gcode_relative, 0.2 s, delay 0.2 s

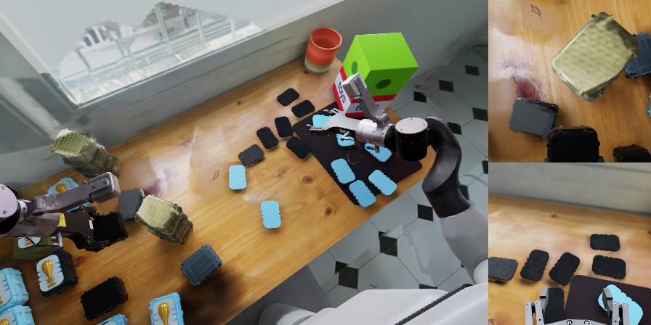R 465 -331 126, 79 22 -57, 25 -97 -2, 71. L 448 306 144, -2 -25 -97, -100 7 0, 62. Camera 181 80 772, 37 -21 -90, -48 -88 1

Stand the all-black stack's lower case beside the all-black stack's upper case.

T1 G91 G1 X0.0 Y-0.4 Z-0.5
T2 G91 G1 X-28.6 Y0.3 Z-2.1 A0.0 B0.0 C0.9 S38.8
